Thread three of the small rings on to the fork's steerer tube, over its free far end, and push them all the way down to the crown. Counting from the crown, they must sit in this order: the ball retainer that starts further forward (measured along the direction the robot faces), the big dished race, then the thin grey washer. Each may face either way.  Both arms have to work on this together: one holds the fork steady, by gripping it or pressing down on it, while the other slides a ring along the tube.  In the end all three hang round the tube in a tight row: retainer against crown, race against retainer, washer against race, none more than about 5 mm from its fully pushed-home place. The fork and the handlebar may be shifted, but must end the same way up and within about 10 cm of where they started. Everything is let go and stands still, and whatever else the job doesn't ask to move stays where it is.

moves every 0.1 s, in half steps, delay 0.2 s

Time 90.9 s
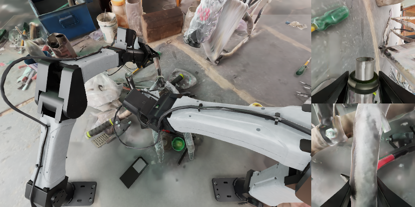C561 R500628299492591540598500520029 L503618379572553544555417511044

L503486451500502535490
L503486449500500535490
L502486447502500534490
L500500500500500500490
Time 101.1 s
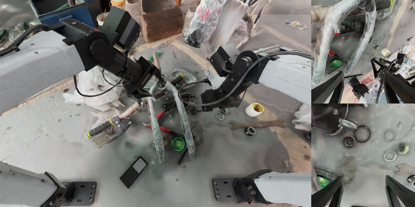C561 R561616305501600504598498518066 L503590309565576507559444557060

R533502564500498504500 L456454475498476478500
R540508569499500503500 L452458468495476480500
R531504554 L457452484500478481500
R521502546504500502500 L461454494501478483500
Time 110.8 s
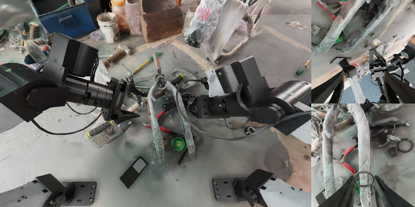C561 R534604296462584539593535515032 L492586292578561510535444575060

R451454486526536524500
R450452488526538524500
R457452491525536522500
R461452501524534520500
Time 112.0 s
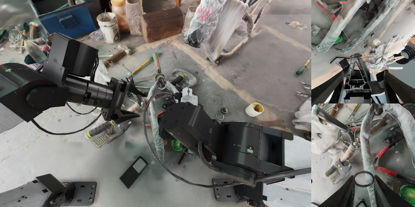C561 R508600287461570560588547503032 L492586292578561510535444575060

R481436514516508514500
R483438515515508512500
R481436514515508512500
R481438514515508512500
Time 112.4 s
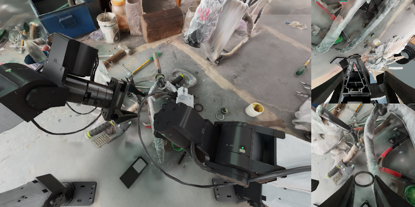C561 R505599287461569561588548503032 L492586292578561510535444575060

R488442512515508512500
R496444512512508512500
R497444514512508512500
R497444514512508512500
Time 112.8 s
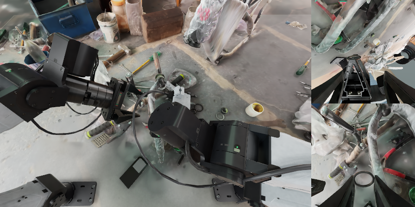C561 R503598288461569561588548502032 L492586292578561510535444575060

R498446513514506510500
R501456509510506508500
R503468505509504506500
R502474503506502506500
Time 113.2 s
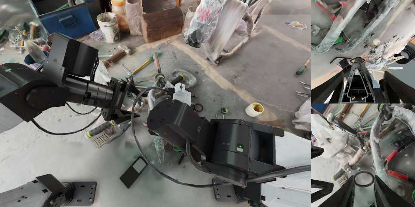C561 R503594289460566564587550502032 L492586292578561510535444575060

R503484501
R500494500
hold
hold
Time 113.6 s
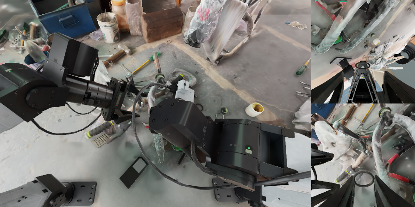C561 R503591289460563566586552502032 L492586292578561510535444575060

hold
L509504499500502500492
L517506497498502501492
L532512494498504501500
L539518495498504504500
L538520493496504505500
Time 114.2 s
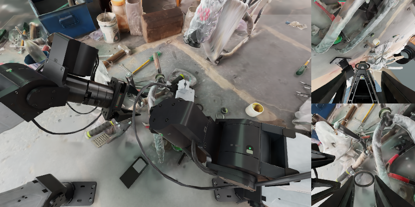C561 R503591289460563566585552502032 L493586293579561509535443575053

L525516499496500505500
L522514501
L520512502499500503500
L521514499
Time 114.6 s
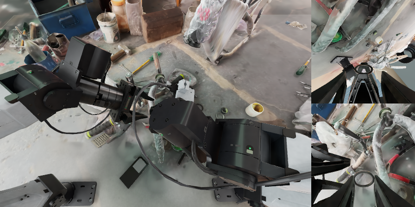C561 R503591289460563566585552502032 L498588292578562507537445575053

L521516499
L519514500
L516516499
L516518499499498506500
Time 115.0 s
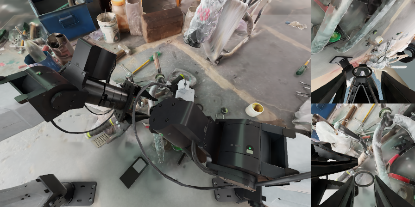C561 R503591289460563566585552503032 L501589291579561506538445574053

L513518499499498506500
L509516499
L506512501
L504510500
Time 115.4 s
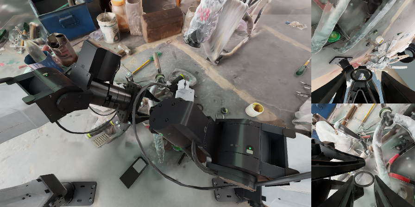C561 R503591289459563566585552503032 L502590291578562506538445574053

L504510500
L504510500
L504510500
L503508501
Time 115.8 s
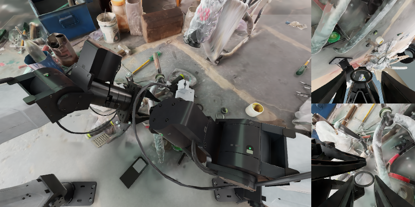C561 R503591289459563566585552503032 L502591291578563506538445575053

L500506500
hold
hold
hold
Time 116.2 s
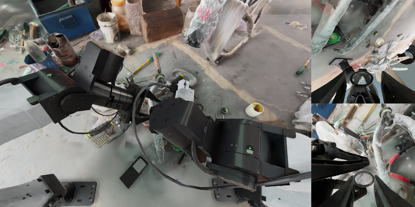C561 R503591289459563566585552503032 L503591292577563507538446575053

L499502498498500501495
L499502498498500501495
L499502498498500501490
L499502498498500501490
L499502498500500500490
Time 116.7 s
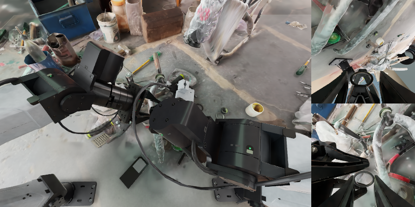C561 R503591289459563566585552503032 L503591292577563507538446575044

L499500498500500500490
L499500498500500500490
R498504497 L500500500500500500490
R498504497 L500500500500500500490
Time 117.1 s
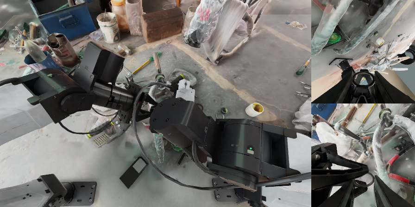C561 R503591290460563567585552502032 L503591292577563506538446575031

R498504497 L500500500500500500495
R498504497 L500500500500500500495
R496504498 L500500500500500500495
R497504499 L500500500500500500505
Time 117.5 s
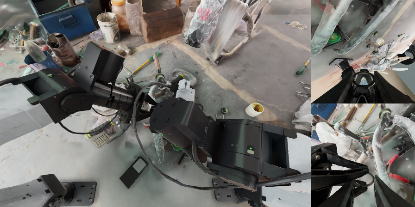C561 R503591290460563567585552502032 L503591292577563506538446575031

R499504498
hold
R499502498500500500528
R500502500500500500529
R497500499500500500515
R492496498 L503496498
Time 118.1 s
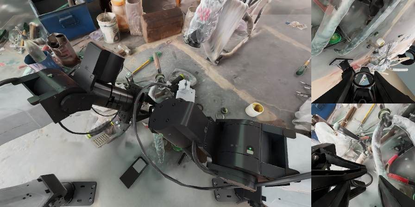C561 R504592290461563568586551502059 L502592292576564507538447575031

R492496498 L503496498
R492496498 L503496498
R492496498 L503496498
R493496497 L503496498
R496494493 L503496498
R498490489 L503496498
R505484481 L499494498
R512476474498498501500 L494492499
R514478470495494496500 L483486506
R516484473496494493500 L470482516506498501500
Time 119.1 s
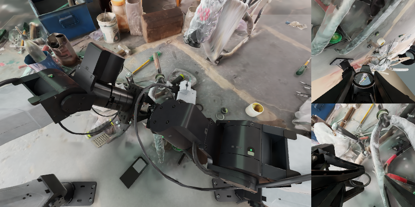C561 R505591288461563567586551502059 L503592290578563504539447575031

R512500488494494487500 L464474541515498502500
R508512502493494481500 L463464565524498501500
R506518513495494477500 L475462586533500501500
R505520523498496478500 L486482591532504506500
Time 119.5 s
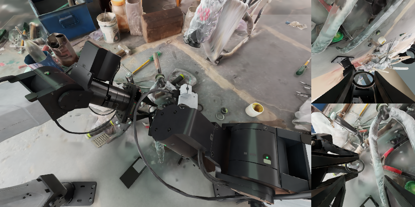C561 R505593283461571558589545505059 L500588296579561508537442573031

R507516526501498478500 L490498586529506508500
R511514533501500478500 L490498591533504508500
R512514535502500477500 L492494594535504507500
R512516535502500477500 L493494599536504506500
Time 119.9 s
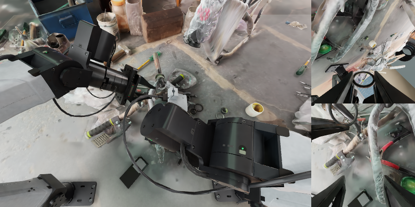C561 R503598282465578552593537508059 L500587308579560513539435565031

R514506531506502482500 L489498570526502508500
R516506533504502483500 L489502570526502508500
R517506534505502481500 L491502581530502507500
R513514537502502477500 L491504600533500508500
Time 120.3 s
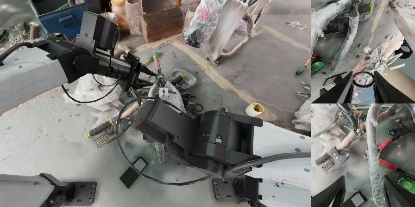C561 R502602283469582548595529511059 L501586319579558519541427555031

R516508533504502483500 L485510571522500510500
R516506533504502483500 L486510572524500509500
R517506534505502481500 L488506583530500507500
R513514537502500477500 L489508601533500508500
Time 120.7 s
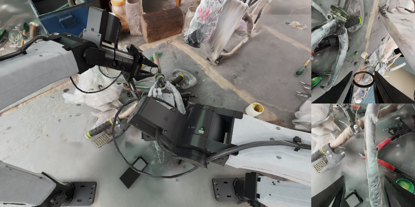C561 R501606284474586545597522514059 L502587330580555524541421545031

R517510534506502482500 L486512572521498508500
R515508535506502482500 L486512572524498509500
R515508535505500481500 L487508581529500508500
R514516538502500477500 L488508599533500508500
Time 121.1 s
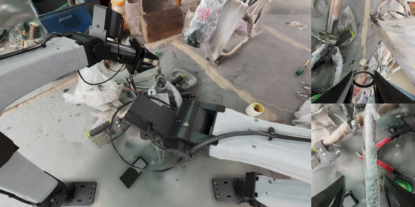C561 R501610285479589541597515517059 L503589342580552530542416534031

R517510534505502481500 L484514573521498508500
R515508535507502484500 L484516573521498508500
R516508537507502484500 L488510583526500508500
R517514539506502482500 L488508599533500508500
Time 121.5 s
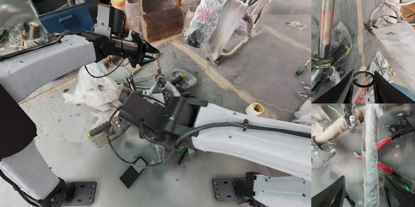C561 R500614287485591538598508520059 L504590353581548535542412523031

R519508535505504485500 L483514572524498509500
R518508536507504489500 L483516572521498508500
R516506537508504490500 L487512581526498508500
R515512540508506490500 L487512597530500507500
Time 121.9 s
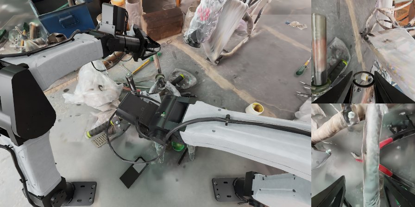C561 R500617288489593536598504522059 L505591364581544539543410512031

R512516542509506492500 L480532597529498508500
R513518544510506494500 L479544595526498508500
R516516542510506494500 L476546583521498508500
R521522538508506490500 L477556573517498508500
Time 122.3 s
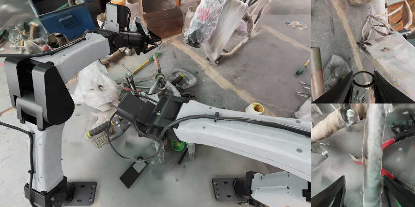C561 R498621290489593536597503522059 L506593379582537544542409498031

R522528536506506491500 L474562565514498508500
R521534534505506490500 L476564560511498507500
R524526527505506490500 L475550544507496507500
R524524523505506490500 L476544534504496507500
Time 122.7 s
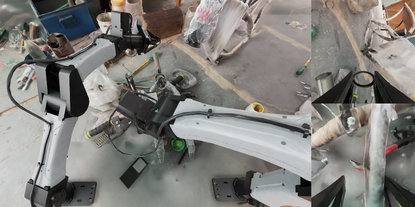C561 R498623293489592537598503522059 L505602388582535546543410491031

R524522523505506492500 L478534530505496504500
R524524523505506492500 L477534531505496504500
R525524522504506491500 L476540529503496505500
R524522520504504491500 L475540527501494506500
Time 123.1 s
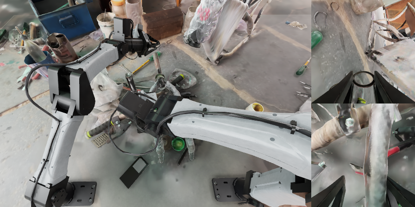C561 R497625294489592538598503521060 L505608391582534545543410490031

R526520519504504491500 L475534525501494506500
R526518519504504491500 L477526524503494505500
R525518518504504491500 L479526523503494505500
R523520519504504491500 L477528524501494506500
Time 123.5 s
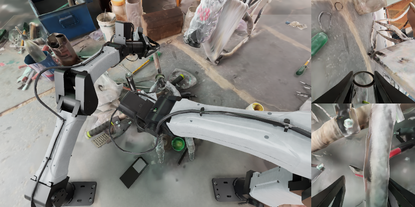C561 R497626295489592537598503522060 L505611393582534545543410490031

R525520518504506491500 L477530524501494506500
R525518518504506491500 L477526519501494506500
R525516518504504491500 L474524516500494507500
R527516516504504491500 L474520516501494506500
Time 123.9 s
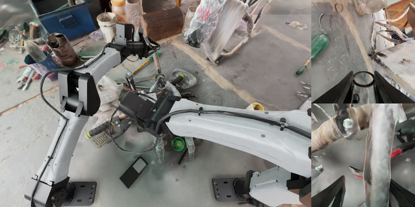C561 R497627295489592537598503522060 L505613394582534546543410490031

R525514518504504491500 L474518516501494506500
R526514515504506491500 L474520516501494506500
R525510513504506491500 L474520516501494506500
R522504512505504492500 L478516514501494506500
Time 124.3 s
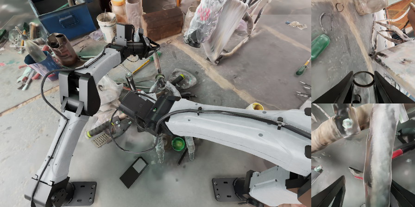C561 R497628295489592537598503522060 L505613394582534546543410489031

R516500511506504494500 L485512509500496504500
R511500507504502495500 L494504506
R505498504
R504498502
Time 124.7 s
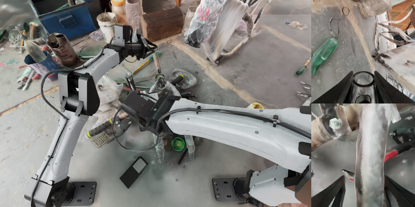C561 R500629297492592539598500520060 L502616396581535547545411490031

hold
hold
hold
hold
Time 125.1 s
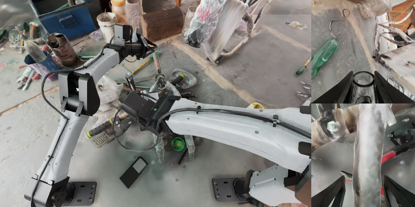C561 R500629297493592539598499520060 L502615396580535548545411490031

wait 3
R500500500500500500491 L501504494498500501490
R503500501500500500491 L502506492
R503498501500500500482 L503508489
R503500501501500502482 L503504489
R502500499501500502482 L501488490
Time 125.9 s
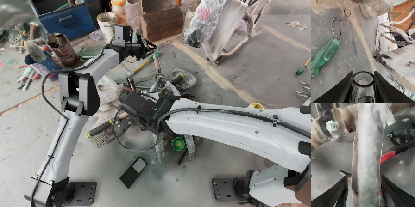C561 R500629297494592539598498520044 L502619396580537547546412492031

R502498499501500502482 L501474490
R498498501501500502482 L501466490506500499490
R498502501501500502482 L502452492508500498490
R498502501501500502491 L503448493507502496490
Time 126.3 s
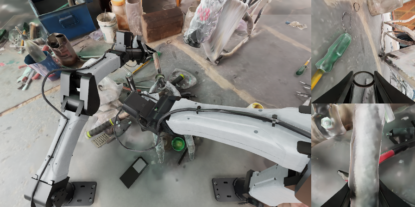C561 R501630297494592539598498520028 L501624395579539547547412494031

R498502501501500502491 L505448492505502497490
R498502501501500502491 L505448492505502497490
L505446492507502496490
L504450495505502497490
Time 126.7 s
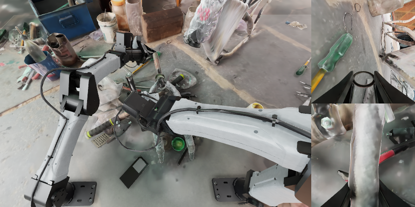C561 R501630297494592539598498520028 L501624395579539548547412493031

L505454497507502496490
L505470497
L505490497
L504504495
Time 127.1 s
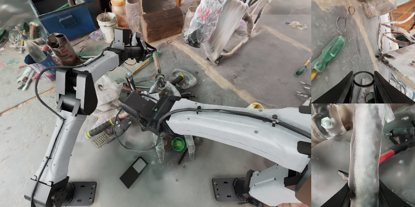C561 R501630297494592539598498520028 L501617395580536549546412490031

L502512496
L503510498
L503504501
hold
